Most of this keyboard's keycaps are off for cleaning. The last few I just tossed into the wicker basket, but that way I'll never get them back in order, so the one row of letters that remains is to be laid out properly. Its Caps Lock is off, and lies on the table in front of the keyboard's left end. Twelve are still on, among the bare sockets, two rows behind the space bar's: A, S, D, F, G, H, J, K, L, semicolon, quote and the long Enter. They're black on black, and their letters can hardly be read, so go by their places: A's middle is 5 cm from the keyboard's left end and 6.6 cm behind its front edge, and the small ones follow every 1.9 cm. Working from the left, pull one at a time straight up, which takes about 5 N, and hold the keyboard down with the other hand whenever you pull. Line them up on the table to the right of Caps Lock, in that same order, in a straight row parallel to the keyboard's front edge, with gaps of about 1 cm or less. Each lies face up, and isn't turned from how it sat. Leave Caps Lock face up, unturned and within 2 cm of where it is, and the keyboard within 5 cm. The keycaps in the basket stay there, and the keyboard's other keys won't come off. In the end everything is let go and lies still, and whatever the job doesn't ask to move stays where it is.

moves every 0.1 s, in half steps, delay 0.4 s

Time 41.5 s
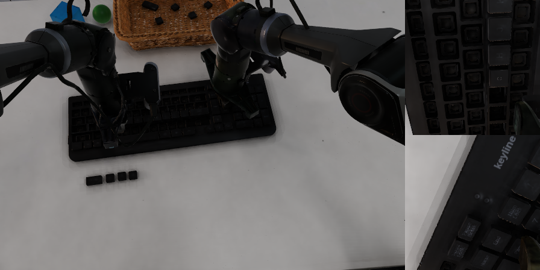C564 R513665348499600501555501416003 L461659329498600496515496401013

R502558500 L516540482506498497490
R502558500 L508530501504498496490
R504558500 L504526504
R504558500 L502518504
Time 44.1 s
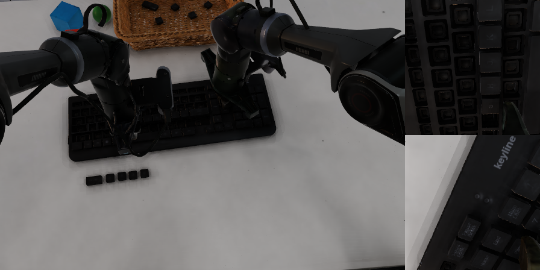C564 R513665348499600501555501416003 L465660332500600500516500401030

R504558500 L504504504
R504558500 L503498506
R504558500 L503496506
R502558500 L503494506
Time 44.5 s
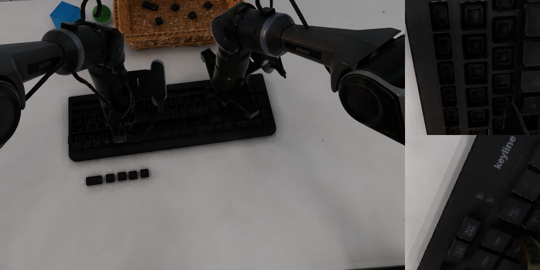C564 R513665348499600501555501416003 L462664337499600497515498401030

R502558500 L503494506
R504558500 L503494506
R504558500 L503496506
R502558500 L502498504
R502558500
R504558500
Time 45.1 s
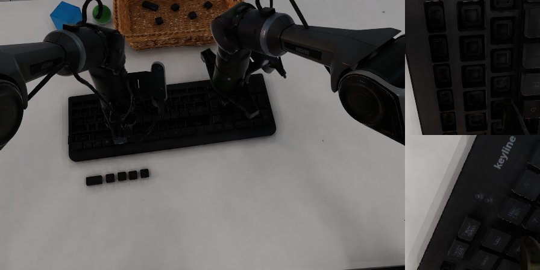C564 R513665348499600501555501416003 L462665337499600497515497401030

R504558500
R504558500 L500500498500500500469
R502558500 L500500498500500500469
R502558500 L500500500500500500484
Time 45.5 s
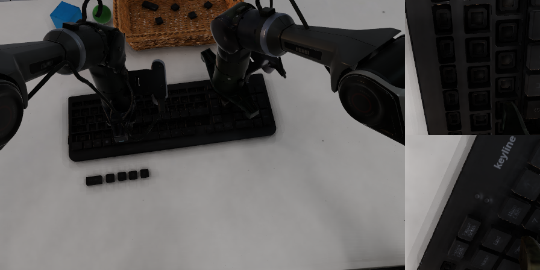C564 R513665348499600501555501416003 L462664337499600498515498401030

R504558500 L500500498500500500487
R504558500 L500500500500500500487
R504558500 L500500500500500500487
R502556500 L500478500
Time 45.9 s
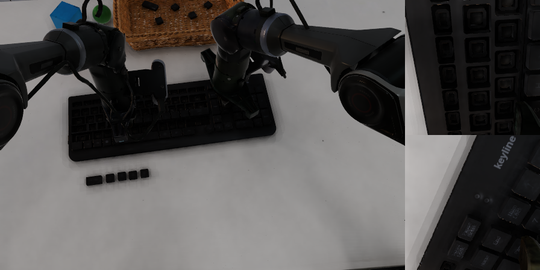C564 R513665348499600501555501416003 L462664337499600498515498401013

R502558500 L500456500
R504558500 L500458500
R504558500 L500462500
R504558500 L500470502
R502558498 L500486500
R502558498 L500490498
R504558500 L500492498
R504558500 L500492498
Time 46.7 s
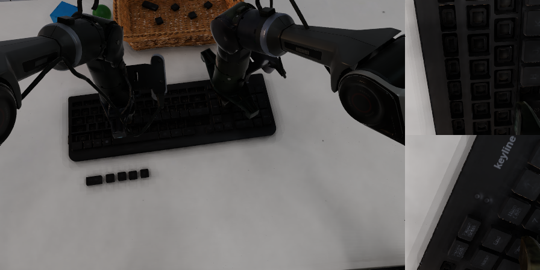C564 R513665348499600501555501416003 L463660338500600499515499401013

R504558500 L500494500
R502558500
R502558500
R504558500
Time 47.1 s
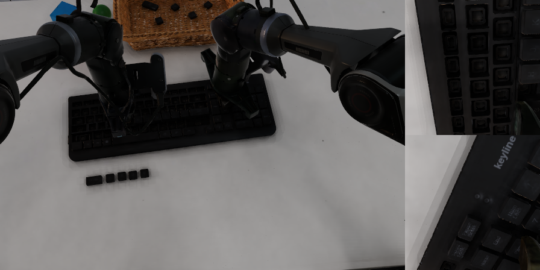C564 R513665348499600501555501416003 L462659338499600498515498401013

R504558500
R504558500 L522500468
R502558500 L543500438
R502558500 L565512404
R504558500 L574524389
R504558500 L564540394
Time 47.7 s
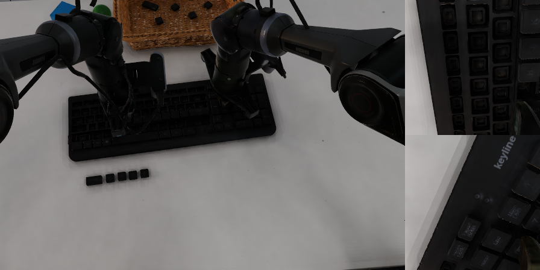C564 R513665348499600501555501416003 L463659337499600498515498401013

R504558500 L551552403
R502558500 L529550441
R502558500 L513544471
R502558500 L503532492
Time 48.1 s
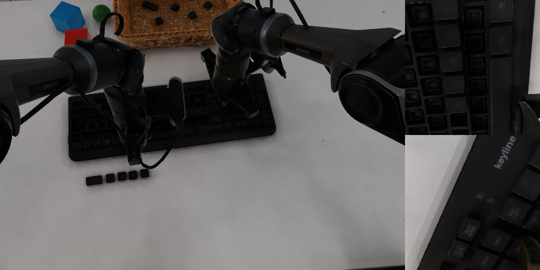C564 R513665348499600501555501416003 L472660322499600496514497401013

R504558500 L496530498
R504558500 L496524496
R504558500 L497520494
R502558500 L495516493
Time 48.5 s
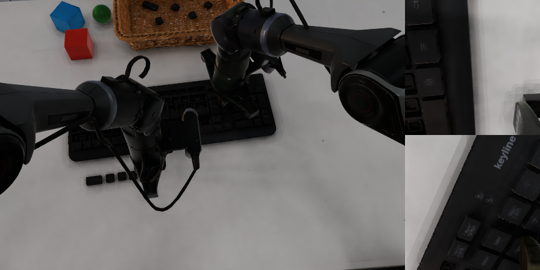C564 R513665348499600501555501416003 L477665312500600498515498401013

R502556500 L495514493
R504558500 L495514493
R504558500 L496514496
R504558500 L496512496
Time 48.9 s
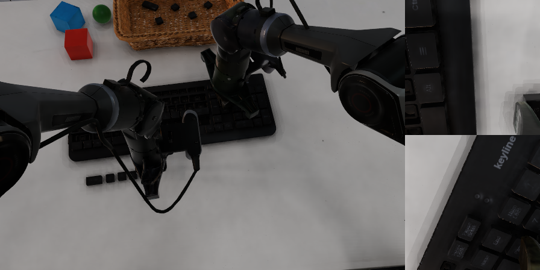C564 R513665348499600501555501416003 L478667312500600498515498401013

R502558500 L498508498
R502558500
R504558498
R504558500
